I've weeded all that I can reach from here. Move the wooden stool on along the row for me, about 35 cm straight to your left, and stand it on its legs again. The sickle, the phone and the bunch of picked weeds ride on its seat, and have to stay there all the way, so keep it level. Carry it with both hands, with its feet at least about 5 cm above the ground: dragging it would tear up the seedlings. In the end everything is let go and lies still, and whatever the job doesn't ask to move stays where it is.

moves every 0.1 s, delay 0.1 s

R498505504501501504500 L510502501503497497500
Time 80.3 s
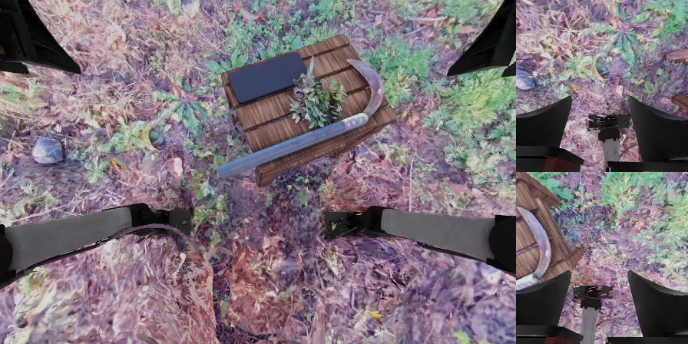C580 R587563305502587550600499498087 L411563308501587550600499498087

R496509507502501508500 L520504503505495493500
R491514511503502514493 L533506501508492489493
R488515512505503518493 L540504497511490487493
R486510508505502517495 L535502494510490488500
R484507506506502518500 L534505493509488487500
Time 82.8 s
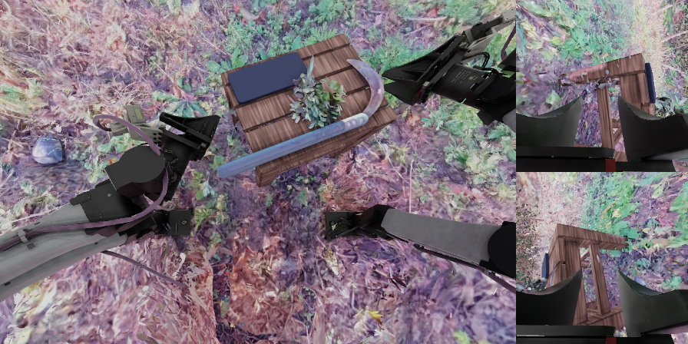C580 R575596328441536573553585501053 L469597299523524594548413510053

R486511489495494531500 L504511485506485479500
R486509485494492529500 L503508484506486480500
R487507483492492527500 L501507486505487483500
R488505483492492523500 L499506488504488487500
R491503485492494518500 L496503493503490491500
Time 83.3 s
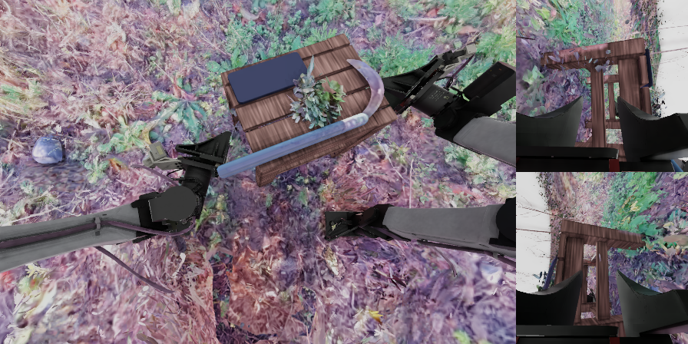C580 R571602326430515570527596507052 L476601292518510598521402506052

R493502486491494515500 L496503494502491494500
R495501488493495512500 L498503494501493495500
R496501490495496509500 L501502494501495495500
R496501490495496508500 L503499495502496494500
R497502491496496507500 L504498495502496494500
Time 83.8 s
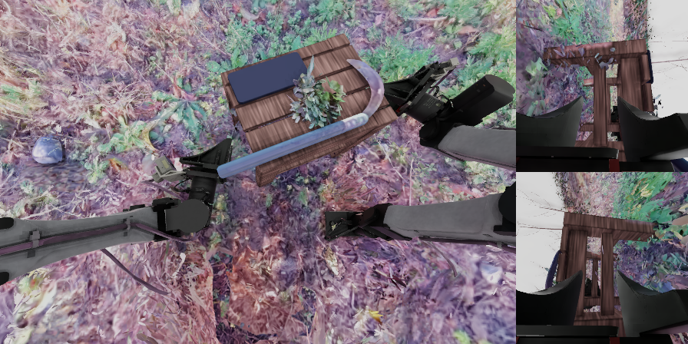C580 R569603323426508566513599503052 L477604289512507599512401506052

R497502492497496507500 L505500494502497496500
R497502492496497506500 L505499495502497496500
R498502493495497506500 L503498497501498498500
R499500495497498504500 L502497499
R500501496498498503500 L503495500
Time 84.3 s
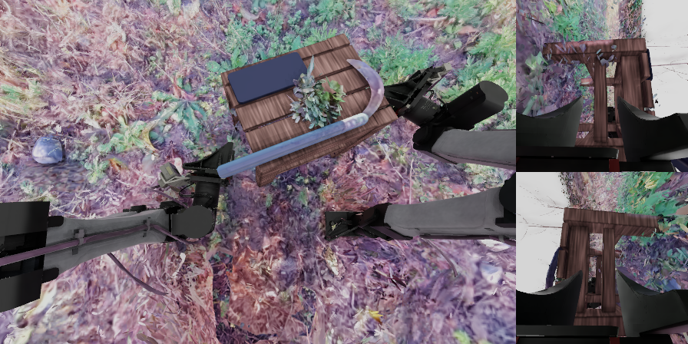C580 R568604322424505565508600502052 L477605287510505599509400504052

R500501496498499502500 L504494499501499497500
R500501496 L504494499
R500500497 L504496499
R500500498 L503497500
L502498500
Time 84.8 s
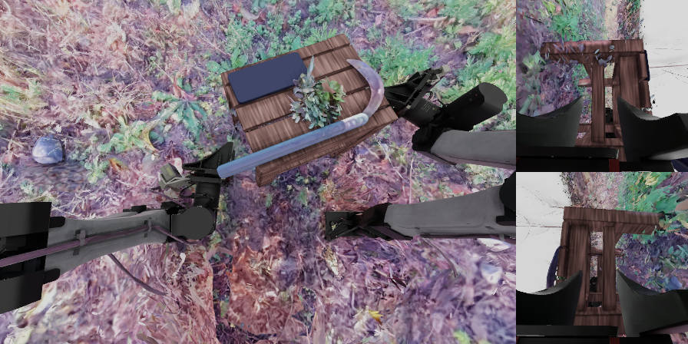C580 R568604321423505564506600501052 L478604287509504600506400504052

hold
hold
hold
R495508501499498501500 L504503501499501500500
R492515501498497501500 L507506502
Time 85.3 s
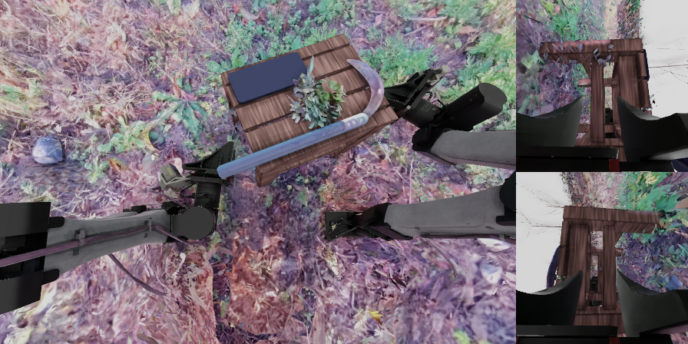C580 R568604321423504564506600500052 L478604287509504600507400503052

R490520502497496502500 L508507503498501500500
R486513500498495501500 L510505505498504499500
R483506499499494501500 L511501507498506497500
R484501499500494500500 L512502509499508498500
R488501499500496500500 L509503507499507500500
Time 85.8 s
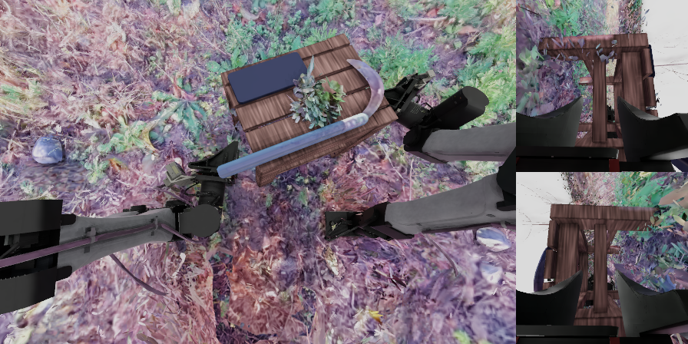C580 R566609321421505561504600498052 L481605288511505599506400504052

R489501499500496500500 L509506506499507502500
R489501500501496500500 L508504506499507502500
R487501499501495500500 L508504507499507502500
R486502499500495500500 L509503507499508501500
R489501499500496500500 L508504505499507501500
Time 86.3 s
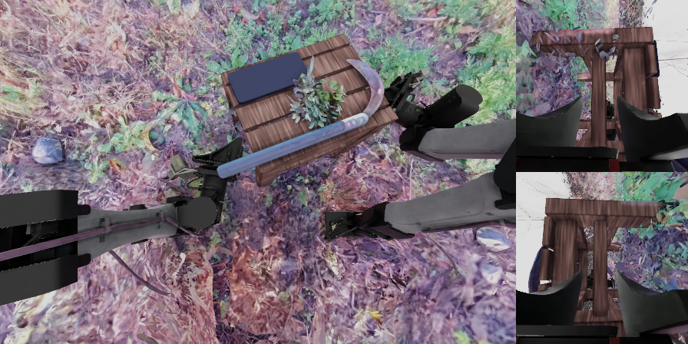C580 R562609321418505557504600498052 L484605290516505598507400504052

R492501500 L506504503499506501500
R495501500 L504503502499504501500
R495501500 L502502502
R495501500 L501502502
R495501500 L500502502
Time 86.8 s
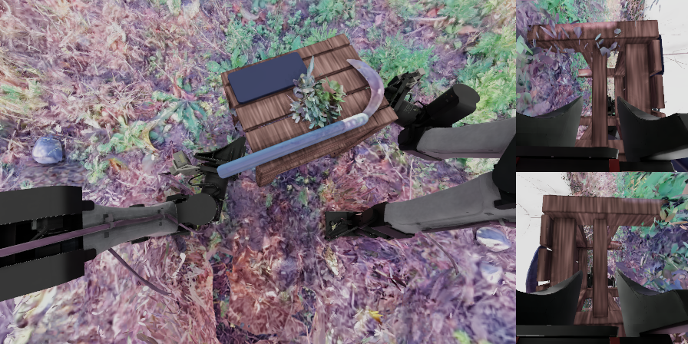C580 R561609320417505556504600498052 L485606291521506598507400505052

R496501501 L500501502
R498500501
hold
hold
hold
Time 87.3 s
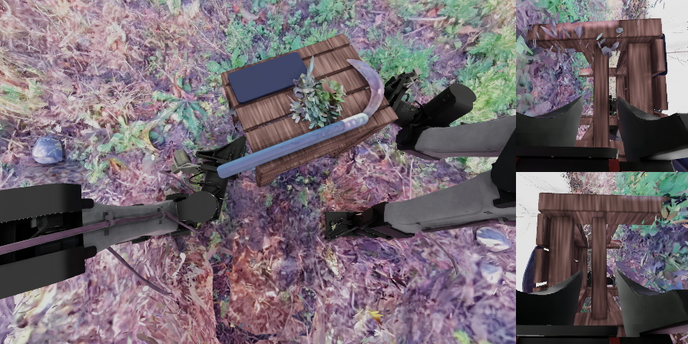C580 R560610320417505555504600497052 L486606291522507597508400505052

hold
hold
hold
hold
hold
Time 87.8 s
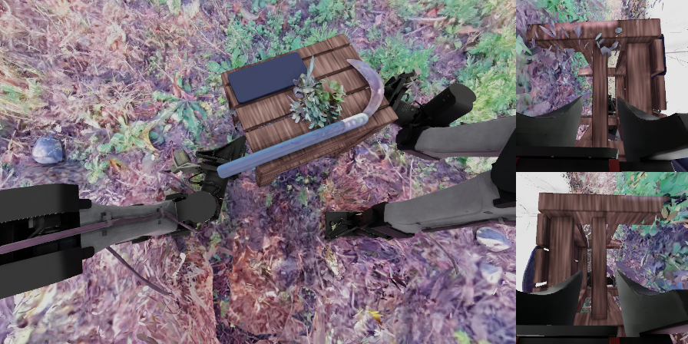C580 R560610320416505555504600497052 L486606291522507597508400505052

hold
R496499501501499499500 L503501503500502500500
R492499501501497499500 L507500506500505499500
R488498501501496499500 L512501508500508499500
R487498501502495499500 L516504507499511501500
R488498501501496500493 L519506506499512502494
R489498501501496500493 L520503505500512502494
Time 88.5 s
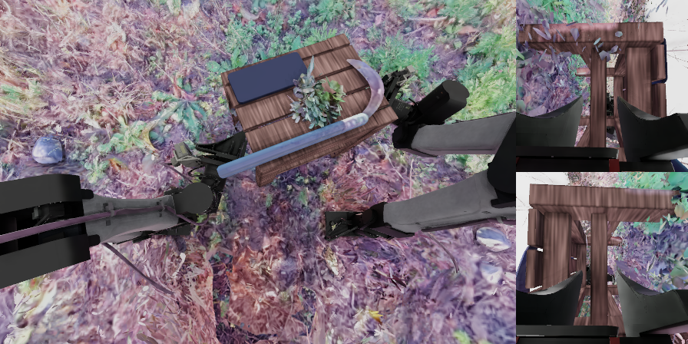C580 R555610320414505550505600499050 L486606295526507596506400506051

R493499501 L518503503500510501500
R494500501498498500500 L517501502500509501500
R494500501498498500500 L516501503500508501500
R495499501 L514501503501507501500
R495498501502498500495 L513502502500506501495
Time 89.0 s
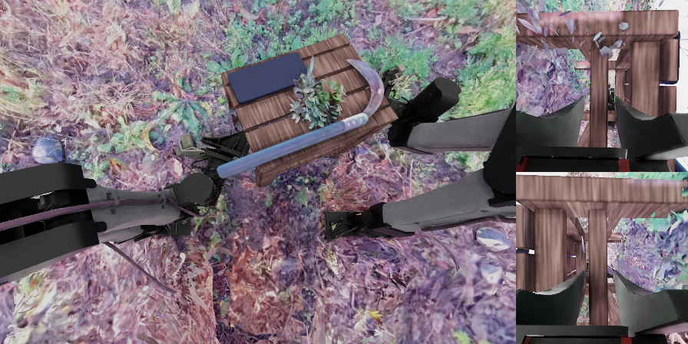C580 R552610319411505546504600497045 L490606297535508593506400506047

R495499500501498500495 L512503502500506501495
R495501500 L512501503500506501500
R495501499497499501500 L511502503500505501500
R497501500497499501495 L510501501501504501493
R499501500497500501495 L509502500501503501493
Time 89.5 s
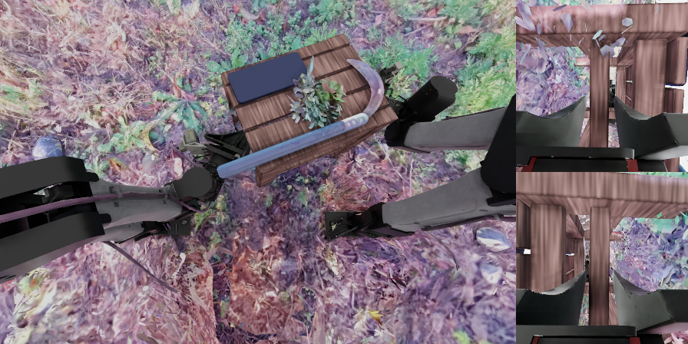C580 R549610319410505544505600500039 L492607298540508591507400506041

L507501501
L506500501
L506500501
L505500501
R501501501498500501494 L503500500500501501494
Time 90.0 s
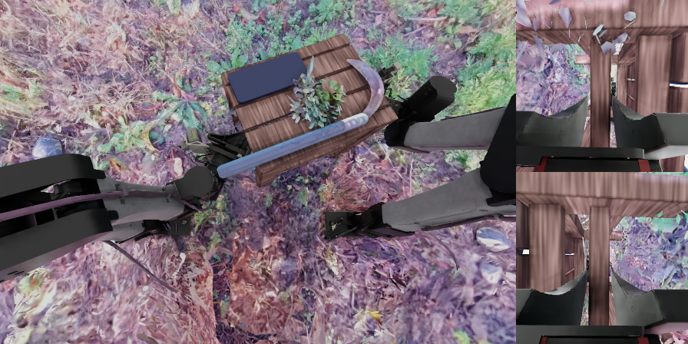C580 R549610319410505543505600500036 L494607298541508591507400506036

R501501501499500500494 L502499500500501500494
hold
hold
hold
hold
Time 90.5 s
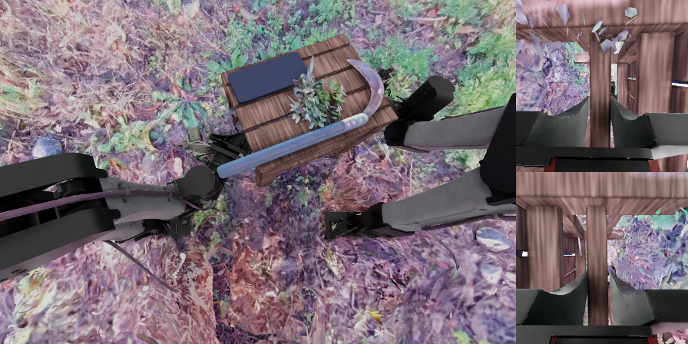C580 R549610319410505543504600497031 L494607298542508590508400505031

R501499501501501499469 L499500500500500500470
R500499501501501500469 L499500500500500500470
R500500500500501500473 L499502500500500501474
R500501500500501500473 L499502500500500501474
R500500500500501500473 L499502500500500501474
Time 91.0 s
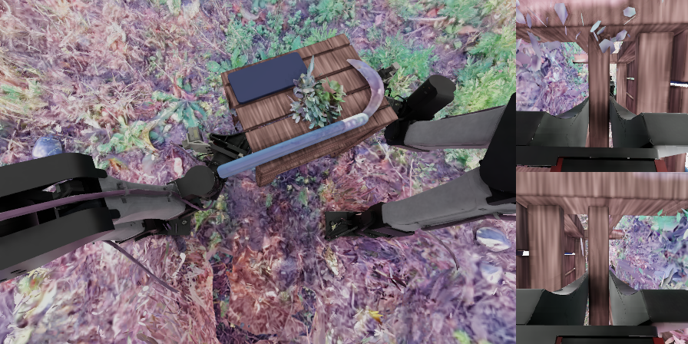C580 R549610319409505542504600498028 L494607298542508590507400505027

hold
hold
hold
hold
hold
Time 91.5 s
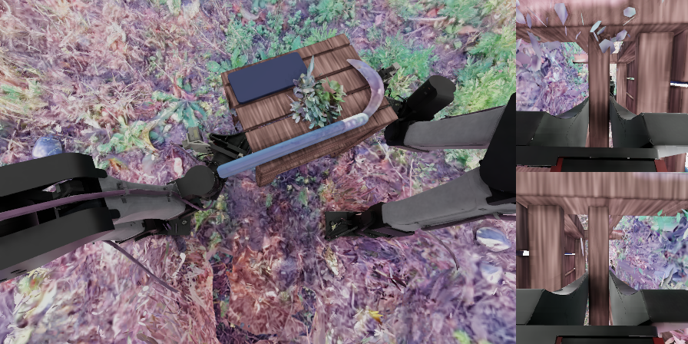C580 R549610319410505542504600498028 L494607298542508590507400505027

hold
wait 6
R500494500 L499495499
R500488500 L499488500
R500477500 L499477500
R500467500 L500466499
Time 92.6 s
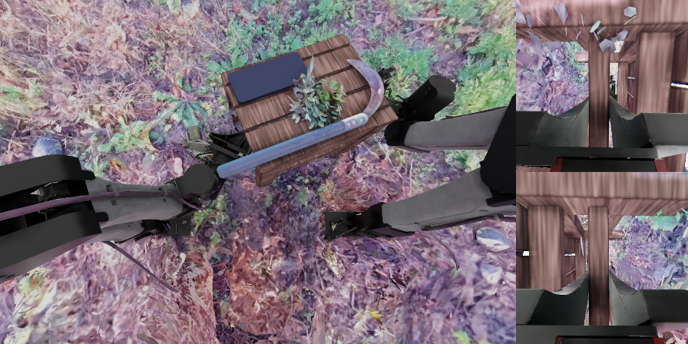C580 R549610319410505543504600496028 L494607298543511589510401507028

R501457501503500500490 L501456501503498496490
R502449503505499500490 L503446503505498494490
R503445504506499500490 L505442504506498493490
R503443505507498500490 L505439504506498492490
R503444506508498500490 L506442504507498492490
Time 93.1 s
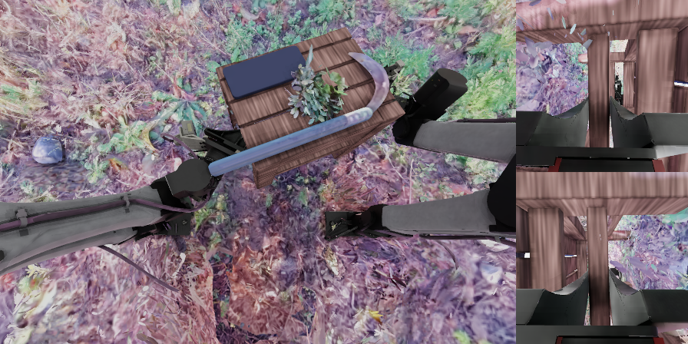C580 R548603317411508544505599491027 L493601297543517589515402511029

R503447505508498500490 L506445503507498492490
R503456505508498500490 L505452503507498492490
R503461504507497500490 L505458503506498492490
R503465504507497500490 L505461502506498492490
R503465504508497500490 L505461503506498492490
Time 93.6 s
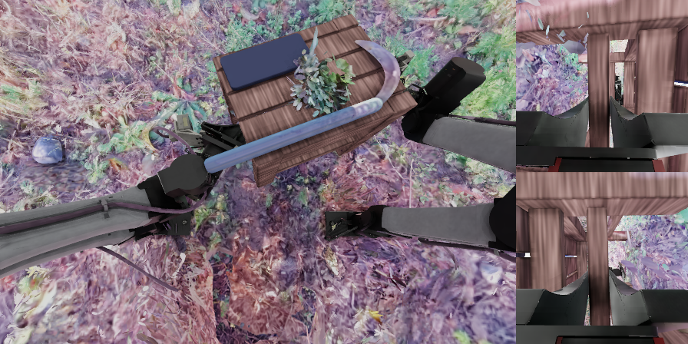C580 R548598318411508544505599491027 L493596298543517589515402511029

R503465504508497501490 L505461502507498492490
R502465504508497501490 L505461502507498492490
R502469502507497501490 L504465502506498493490
R502478500505497500490 L502473502504499493490
R501489498502498500490 L501482500502499493490
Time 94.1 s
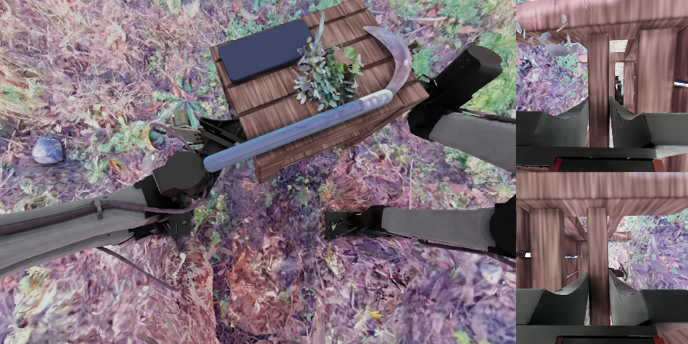C580 R549591320411506545505600496027 L494590299542512590514401506029

R500498497 L501490500500499493490
R500502497 L501493500499499494490
R500502498 L500493501499499494490
R500503498 L500493501499499495490
R500503499 L500494501499499495490
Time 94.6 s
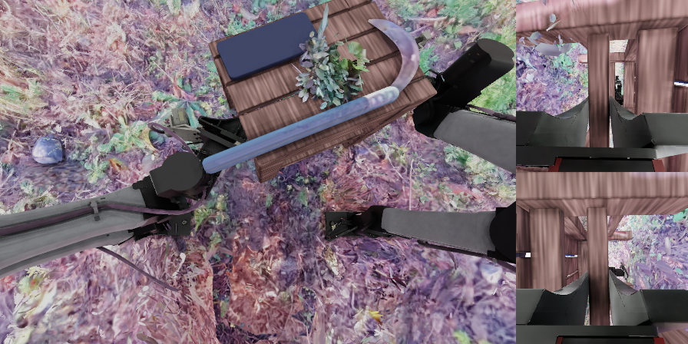C580 R549589319410505544505600498027 L494589298542511590514401505029

R500503499 L500494501499499495490
R499503499 L500494501500499496490
R499502499 L500495501500500497490
R499502500 L500495501
R499502500 L500495501
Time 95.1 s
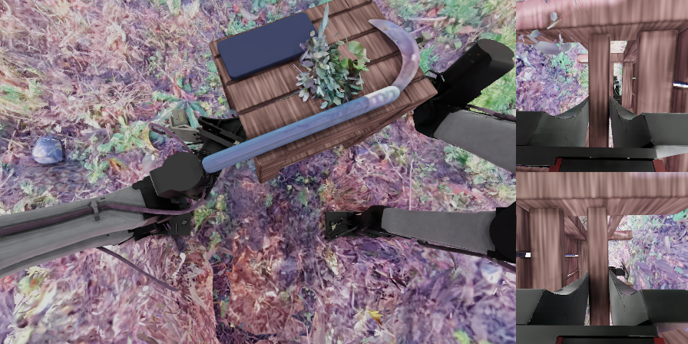C580 R549589319410505543504600497027 L494588298542511590511401506028

R499502500 L500495501
R499502500 L501496500
R499502500 L501496500
R499502500 L501496500
R499502500 L501496500
R500502500 L501496499
L501496500
L501496500
R494498500 L496493499
R488494500 L490489499
R476490501 L476487500
R465487502 L465487501
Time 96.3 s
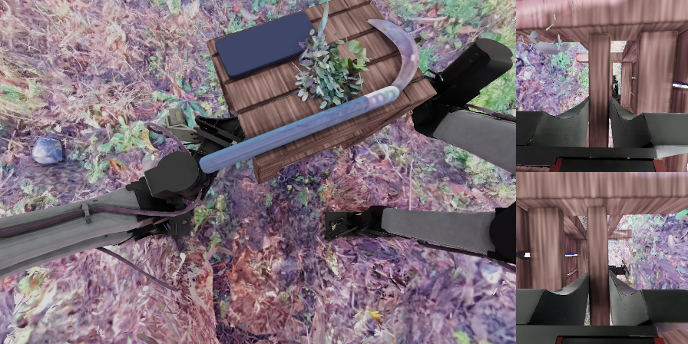C580 R547588319409505542504600497027 L492587298542511590511401507028

R471491503 L472494501
R469495502 L471508498
R465499503499503500490 L467518498498502503490
R460500503499503500490 L462519498497502503490
R459501502499504501490 L462520497497502503490
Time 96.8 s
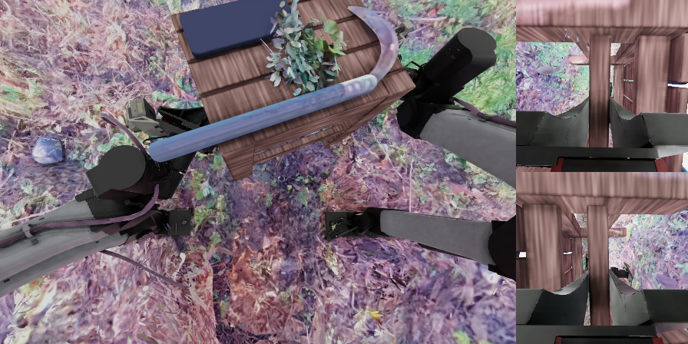C580 R533584319409505540505600499028 L478579299541506591507400504027

R459502502498504501490 L462521498497503503490
R460503503498504500490 L463522498497503503490
R460504503498505500490 L464524499496503502490
R460503505498505500490 L463523499496502502490
R461502506498504501490 L465523500496502502490
